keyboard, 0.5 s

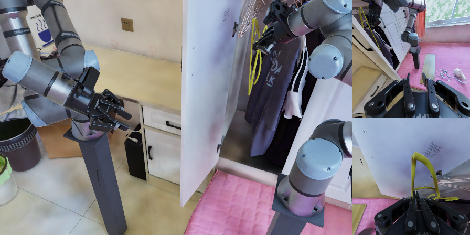R 276 448 906, -46 70 55, 41 -38 83, 5. L -145 533 608, 81 59 0, -10 14 -99, 41. Camera 974, 0 65 76, 100 0 0

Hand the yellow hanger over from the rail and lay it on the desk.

R> d1 r3 s17 k6 e2 j1 x4 L> a4 f1 s23 i2 e3 l4 x1
